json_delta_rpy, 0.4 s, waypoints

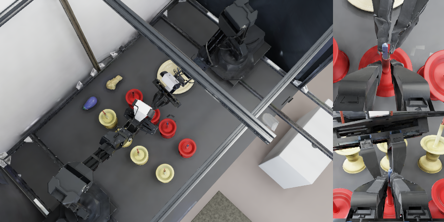R 78 -20 147, 9 95 -31, 100 -9 0, 3. L 77 -4 104, 12 -73 -67, -99 -16 0, 10. Camera -250 230 1462, 20 -20 -96, -72 -69 0

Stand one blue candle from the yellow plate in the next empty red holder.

{"right": {"position": {"x": -0.6, "y": -1.2, "z": -3.3}, "rotation": {"roll": -0.6, "pitch": 0.1, "yaw": 0.0}, "grip": 0.25}, "left": {"position": {"x": 0.7, "y": 0.0, "z": 0.3}, "rotation": {"roll": -0.1, "pitch": -0.1, "yaw": 0.0}, "grip": 0.00}}
